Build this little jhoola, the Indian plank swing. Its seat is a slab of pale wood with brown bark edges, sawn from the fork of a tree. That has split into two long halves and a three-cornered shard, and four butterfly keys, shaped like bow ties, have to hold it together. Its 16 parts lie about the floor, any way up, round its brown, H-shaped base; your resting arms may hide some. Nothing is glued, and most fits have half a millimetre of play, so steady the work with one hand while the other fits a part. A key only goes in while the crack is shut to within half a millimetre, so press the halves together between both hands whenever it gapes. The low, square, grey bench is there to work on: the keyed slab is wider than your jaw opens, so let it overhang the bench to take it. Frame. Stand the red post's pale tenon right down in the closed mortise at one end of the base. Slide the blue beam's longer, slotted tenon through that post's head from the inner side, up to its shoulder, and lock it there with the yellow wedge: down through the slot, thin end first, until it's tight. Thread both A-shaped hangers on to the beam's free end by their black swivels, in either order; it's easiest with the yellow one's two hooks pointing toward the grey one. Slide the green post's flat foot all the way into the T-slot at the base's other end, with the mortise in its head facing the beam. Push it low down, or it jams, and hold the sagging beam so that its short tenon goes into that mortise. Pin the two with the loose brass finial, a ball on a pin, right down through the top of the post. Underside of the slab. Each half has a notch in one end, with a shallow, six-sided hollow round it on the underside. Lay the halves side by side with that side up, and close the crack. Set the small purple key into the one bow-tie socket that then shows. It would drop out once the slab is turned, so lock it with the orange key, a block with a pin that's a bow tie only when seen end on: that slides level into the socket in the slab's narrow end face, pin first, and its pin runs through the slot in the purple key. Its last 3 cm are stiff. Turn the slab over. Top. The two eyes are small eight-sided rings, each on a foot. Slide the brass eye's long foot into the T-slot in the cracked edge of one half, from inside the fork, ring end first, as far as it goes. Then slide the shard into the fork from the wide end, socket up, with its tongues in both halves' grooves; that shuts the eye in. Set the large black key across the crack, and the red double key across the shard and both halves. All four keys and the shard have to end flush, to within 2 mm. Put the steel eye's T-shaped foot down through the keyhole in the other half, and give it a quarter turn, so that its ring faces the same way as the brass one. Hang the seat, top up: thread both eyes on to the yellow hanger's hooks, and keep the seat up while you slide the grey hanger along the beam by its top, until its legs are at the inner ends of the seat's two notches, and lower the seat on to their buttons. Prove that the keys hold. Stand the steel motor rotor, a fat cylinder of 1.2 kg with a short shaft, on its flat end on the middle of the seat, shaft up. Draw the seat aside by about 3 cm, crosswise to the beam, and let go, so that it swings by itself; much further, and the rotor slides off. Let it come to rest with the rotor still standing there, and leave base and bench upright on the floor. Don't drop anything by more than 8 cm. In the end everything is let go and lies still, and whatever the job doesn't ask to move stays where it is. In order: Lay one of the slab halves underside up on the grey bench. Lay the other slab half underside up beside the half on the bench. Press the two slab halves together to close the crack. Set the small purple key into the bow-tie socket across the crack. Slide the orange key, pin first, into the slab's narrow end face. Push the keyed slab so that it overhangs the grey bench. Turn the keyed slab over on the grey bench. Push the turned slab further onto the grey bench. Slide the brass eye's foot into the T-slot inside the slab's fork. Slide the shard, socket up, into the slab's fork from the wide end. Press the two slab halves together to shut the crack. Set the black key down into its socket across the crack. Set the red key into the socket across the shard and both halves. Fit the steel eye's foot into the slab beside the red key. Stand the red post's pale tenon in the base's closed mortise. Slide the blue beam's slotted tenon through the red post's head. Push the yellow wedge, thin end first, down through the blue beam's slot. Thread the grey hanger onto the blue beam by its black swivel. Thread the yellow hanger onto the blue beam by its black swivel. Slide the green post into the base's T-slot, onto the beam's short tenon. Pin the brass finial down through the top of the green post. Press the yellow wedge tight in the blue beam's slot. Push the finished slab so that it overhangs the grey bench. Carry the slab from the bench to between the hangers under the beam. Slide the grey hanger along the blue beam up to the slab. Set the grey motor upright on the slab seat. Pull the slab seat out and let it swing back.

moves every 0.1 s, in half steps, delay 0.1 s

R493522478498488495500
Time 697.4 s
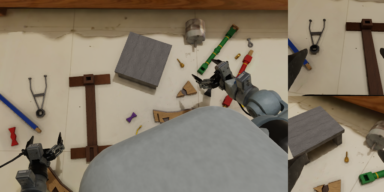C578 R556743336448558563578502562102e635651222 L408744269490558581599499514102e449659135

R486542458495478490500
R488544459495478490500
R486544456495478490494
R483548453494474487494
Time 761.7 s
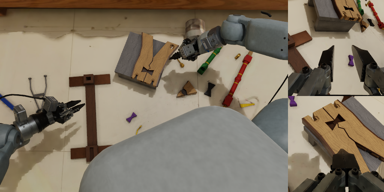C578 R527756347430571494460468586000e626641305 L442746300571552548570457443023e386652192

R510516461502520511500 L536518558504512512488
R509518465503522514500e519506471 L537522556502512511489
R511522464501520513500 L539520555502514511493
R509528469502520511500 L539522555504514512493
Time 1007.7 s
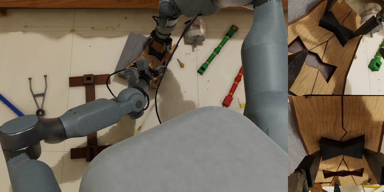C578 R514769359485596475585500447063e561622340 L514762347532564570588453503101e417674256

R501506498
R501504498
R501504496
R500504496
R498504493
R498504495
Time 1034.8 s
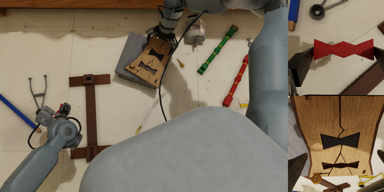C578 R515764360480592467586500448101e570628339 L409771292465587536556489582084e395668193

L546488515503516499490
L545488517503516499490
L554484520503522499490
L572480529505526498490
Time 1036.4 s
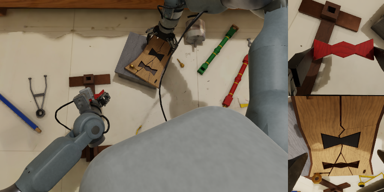C578 R515764360480592467586500448101e570628339 L451764310490585552592488537084e401677204

L536498524501514503490e517518517
L537500522499516502490e519518518
L552502528499522504490
L564496539501526503490
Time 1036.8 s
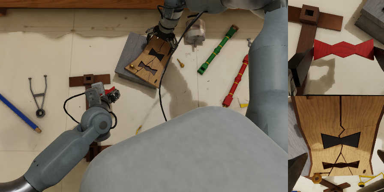C578 R515764360480592467586500448101e570628339 L461763315496585553597490523084e404680210

L540498524501516503490
L535500521501514503490
L552502528499522504490
L567496538499526504490
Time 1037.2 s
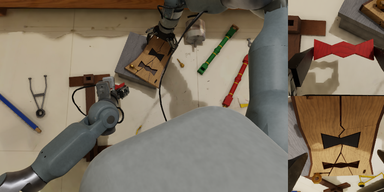C578 R515764360480592467586500448101e570628339 L472763320502585553599491509084e407682217

L535496526501514503490
L534500523501516503490e500490547
L550504527499522504490e502486565
L564496539500526504490
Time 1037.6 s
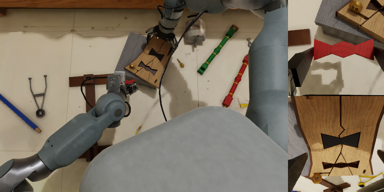C578 R515764360480592467586500448101e570628339 L482763325508585552600493495084e409683226

L538498525501516503490
L534500523501516503490
L547502528500522504490e508474571
L565496537500526504490e513466590
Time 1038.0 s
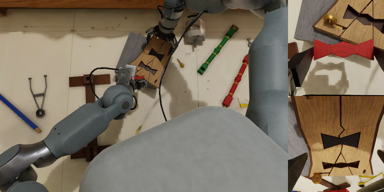C578 R515764360480592467586500448101e570628339 L492763331514585550598495481084e412681236

L533498527500516504490
L530502524500516504490
L537506522499520504490e513468562
L545500529501518503490e516460572
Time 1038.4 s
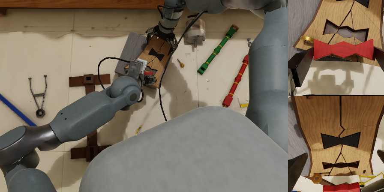C578 R515764360480592467586500448101e570628339 L502762336520586547594496467084e414677249

L526500529502516505490
L513504516499510504490
L500510513499508502490
L493516514501510503490e497460537
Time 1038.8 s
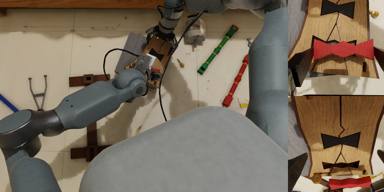C578 R515764360480592467586500448101e570628339 L508762340523586545591498458084e417671259

L489518513501508503490e495454541
L488512515500508504490
L489512511499508504490
L491512512499508502490
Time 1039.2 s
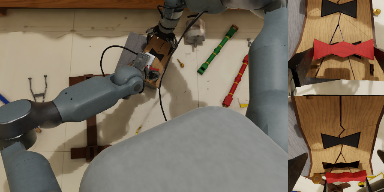C578 R515764360480592467586500448101e570628339 L507765342525586544588499452084e417665265

L491512512501506503490e502474522
L492510510501504503490e504472525
L496504505
L497502503
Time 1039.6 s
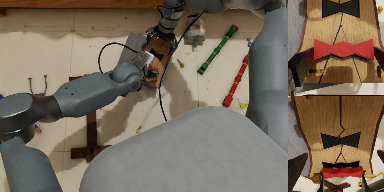C578 R515764360480592467586500448101e570628339 L506767344526587543586500449084e417662268

hold
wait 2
L499506502
L499512502
L498510499
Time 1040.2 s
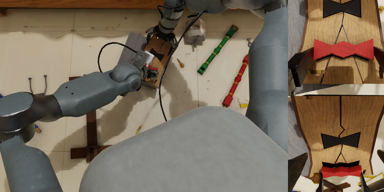C578 R515764360480592467586500448101e570628339 L505768344526586543586500449084e417661269

L499510497501500498490
L501510498
L496510499e502492507
L496508499e503490510
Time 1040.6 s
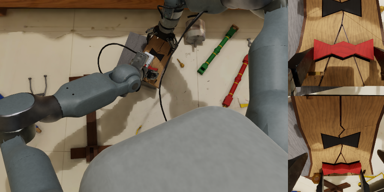C578 R515764360480592467586500448101e570628339 L506770344527586543586499449084e418662269

hold
L500502500
L500502500
L499502497
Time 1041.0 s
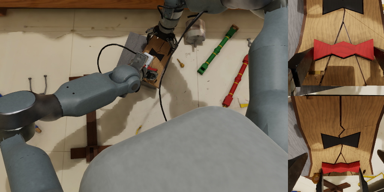C578 R515764360480592467586500448101e570628339 L505770344526586544586500449084e418661270

hold
L498502499
hold
L500502500
hold
L501502498
hold
L499502497
hold
L498502499
Le502492507
L499502502e502492507
L500502500
L501502498
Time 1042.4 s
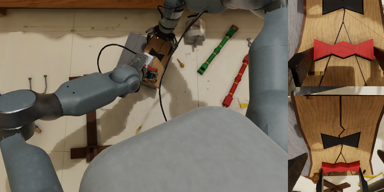C578 R515764360480592467586500448101e570628339 L505771344527586544586500449084e418660270

hold
L500502496
L500504496
L501504498
L501504503
L501506503
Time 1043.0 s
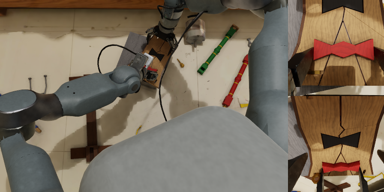C578 R515764360480592467586500448101e570628339 L505771344526586544586500449084e418660270

L499504502
hold
hold
hold
L499500502500500500514
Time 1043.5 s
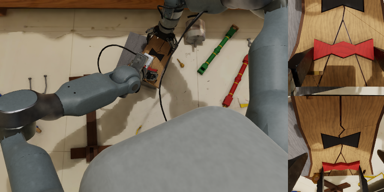C578 R515764360480592467586500448101e570628339 L505772344526586543586500449084e419660270

L499500502500500500506
hold
hold
hold
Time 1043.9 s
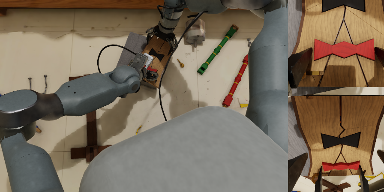C578 R515764360480592467586500448101e570628339 L505772344526586543586500449090e419660270

hold
L498484493
L492470486
L495476492
L501488498
hold
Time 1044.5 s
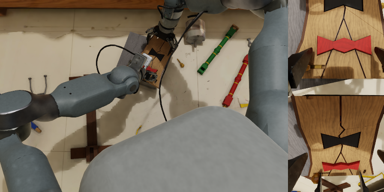C578 R515764360480592467586500448101e570628339 L504769342526586543586500449090e416659269

hold
hold
hold
L501496503500500500478
L502494505502500501478
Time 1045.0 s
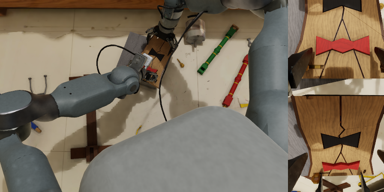C578 R515764360480592467586500448101e570628339 L504768342526586543586500449087e416659270

L504490508502500501463
L508490507500500500474
L507492505500500500483
L503498503500500500495
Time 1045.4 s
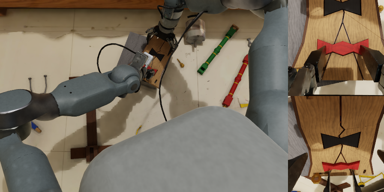C578 R515764360480592467586500448101e570628339 L505767343526586544586500449050e417658270

hold
hold
L500508500
L501516498
L499518497
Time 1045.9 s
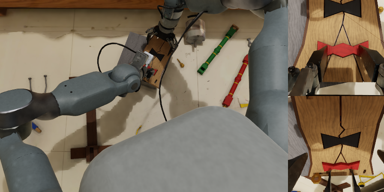C578 R515764360480592467586500448101e570628339 L505767344526586544586500449047e417658270

L498518493
L498516495
L496516492
L495520490
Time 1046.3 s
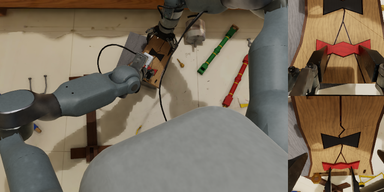C578 R515764360480592467586500448101e570628339 L505770343526586544586500449047e418660270

L496516492
L496514494
L496512492
L496498494
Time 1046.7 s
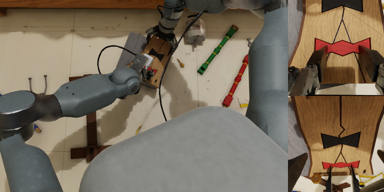C578 R515764360480592467586500448101e570628339 L505771343527586544586500449047e418660270

L497482497
L499470502
L505460510
L504474508
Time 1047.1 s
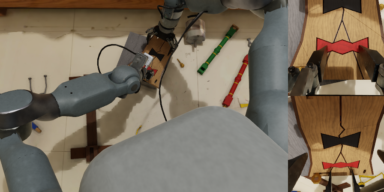C578 R515764360480592467586500448101e570628339 L505767343526586543586500449047e417659270

L501492503
hold
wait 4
R523494502499516504491
R545488506500534506491
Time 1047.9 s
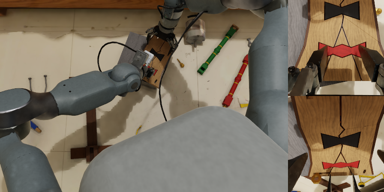C578 R515764360479592467585501447100e572627338 L505765344526586544586500449047e416657270

R560486510500542504485
R552484502500540506489
R549482501500538506486
R554484503500538506490
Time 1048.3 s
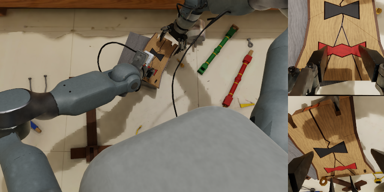C578 R527762362467591475566504425084e588624335 L505765343526586544586500449047e416657270

R552484504502538507489
R556484504500540506493
R561486503500540506491
R564488507502540507494e582498447
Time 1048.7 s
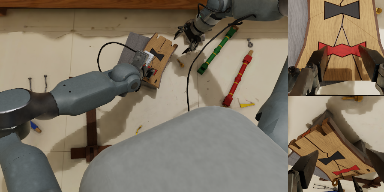C578 R539759364458590487542506410072e604621328 L505765343526586544586500449047e416657270

R568490506500538506490e578500446
R566490505499536508492
R545494504500524504495
R550498504501522503492
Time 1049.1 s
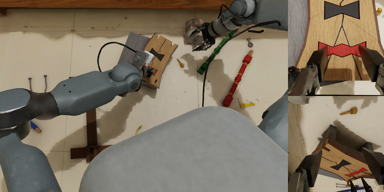C578 R553757366452588499518508402061e618620318 L505765343526586544586500449047e416657270

R555496506500524504494
R570498507500526504495
R568502506500526504500
R572502508500526504500
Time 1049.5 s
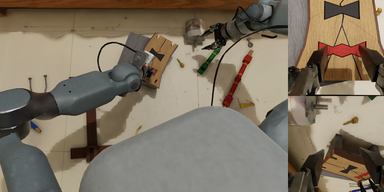C578 R564757367450587507501509400055e625620311 L505765343526586544586500449047e416657270

R576502509499526504500
R549502506499518502500
R549502506501516503500e521504474
R559500507501522503500
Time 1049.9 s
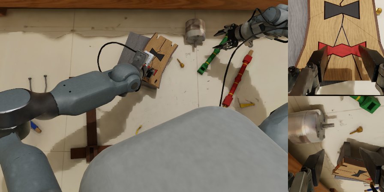C578 R576757368450585515485508401054e630620305 L505765343526586544586500449047e416657270

R579502510499528502500
R548502507499518502500
R546502509501516503500
R559504509502522505500
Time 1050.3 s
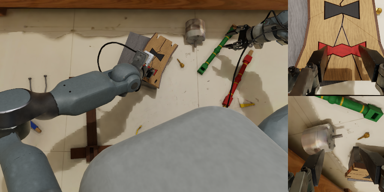C578 R588757370451584522471508405054e634620300 L505765343526586544586500449047e416657270

R578508508501528503500
R577518505499530502500
R572522508501530503500
R559522503499524502500
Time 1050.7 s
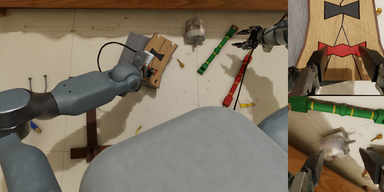C578 R601758372454582532452507413054e635620298 L505765343526586544586500449047e416657270

R555530501499526502500
R557538508500530504500
R548534498499522502500
R550540497498524499500e493526508
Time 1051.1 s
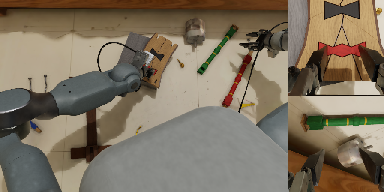C578 R612764374458581541435506424054e634623300 L505765343526586544586500449047e416657270

R549546506500532504500e488536510
R536540501499522502500
R539542498499522502500
R546546509500532504500
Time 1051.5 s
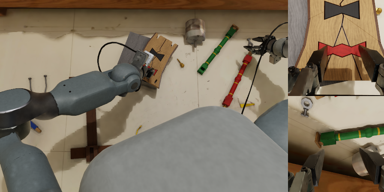C578 R621771374465580548422504437054e632629302 L505765343526586544586500449047e416657270

R535542498499522502500
R536540501500520500500
R540540506501526503500
R533540502499524502500
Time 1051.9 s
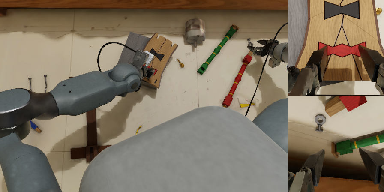C578 R629779375473579555412502453054e629635304 L505765343526586544586500449047e416657270

R520524499499512502500
R516518502500510500500
R518520504502512501500
R515522501499512502500e497526490
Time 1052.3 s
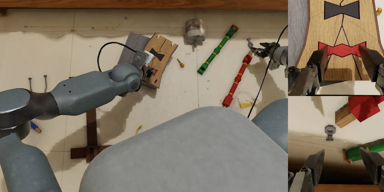C578 R634784376478579557407501463054e627641304 L505765343526586544586500449047e416657270

R513518500499508502500e500522489
R512512502501508503500
R508512501502508501500
R506514500500508500500
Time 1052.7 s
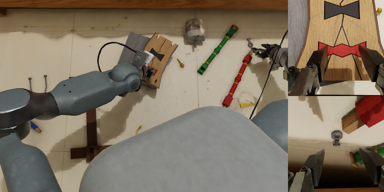C578 R637787376481579559405500470054e626645303 L505765343526586544586500449047e416657270

R507512503499508502500
R507510503
R504506501
R500504500
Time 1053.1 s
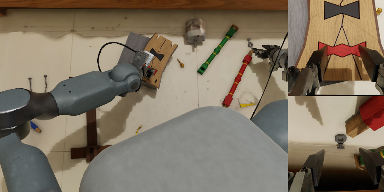C578 R639789376483579559404499473054e625647303 L505765343526586544586500449047e416657270

R497502501
R496502499
R496502500
R496502500
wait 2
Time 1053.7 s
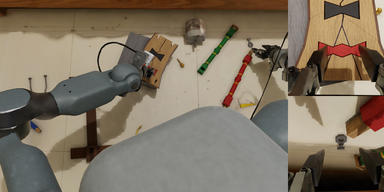C578 R638789376483579559404499473054e625648303 L505765343526586544586500449047e416657270

hold
hold
R495518513500502500489
R492532522499502497489
R490528520499500497492
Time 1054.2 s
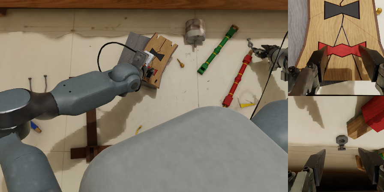C578 R638791378484579559403499475049e624650303 L505765343526586544586500449047e416657270

R501520520501500498492
R506518517501500498494
R499518515
R501510509
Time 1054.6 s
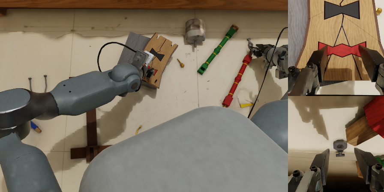C578 R636796381484579559403500475039e619657304 L505765343526586544586500449047e416657270

R504508508
R504510508
R498512510
R500510511
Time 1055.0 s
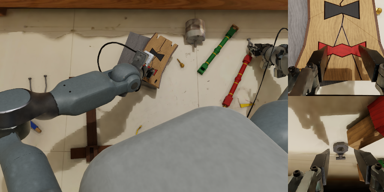C578 R636799383484579559403500475039e616661304 L505765343526586544586500449047e416657270

R503510510
R504504506500500500495
R504500501500500500495
R504498501
